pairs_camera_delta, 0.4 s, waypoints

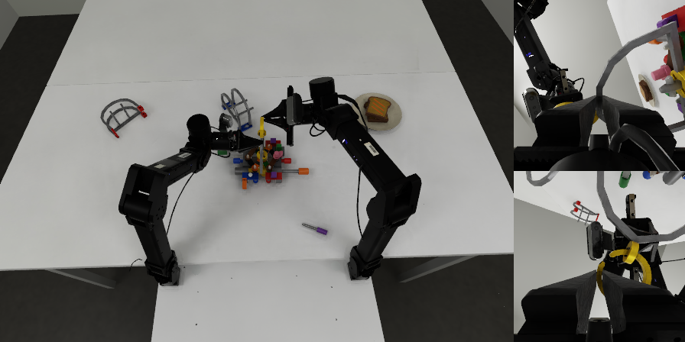R 24 -154 861, -93 3 36, -3 99 -16, 7. L 7 -85 894, 100 4 -4, 4 10 99, 8. Camera 908, -2 -49 -87

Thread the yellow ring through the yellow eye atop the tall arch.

R: position x=+0 y=-3 z=-8 rotation rx=+19.9 ry=+0.9 rz=-0.3 grip=-7 | L: position x=+0 y=+0 z=+0 rotation rx=+0.0 ry=+0.0 rz=+0.1 grip=-8
